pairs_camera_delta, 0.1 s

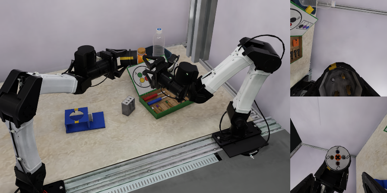R 3 -120 1133, -70 -55 46, 5 59 80, 79. L -80 -149 1159, 73 -39 56, -6 -85 -52, 56. Camera 909, -1 -77 -64

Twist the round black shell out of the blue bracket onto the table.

R: position x=-10 y=-9 z=+6 rotation rx=+0.5 ry=-0.1 rz=-0.2 grip=+1 | L: rotation rx=+0.1 ry=+0.0 rz=+0.1 grip=-41
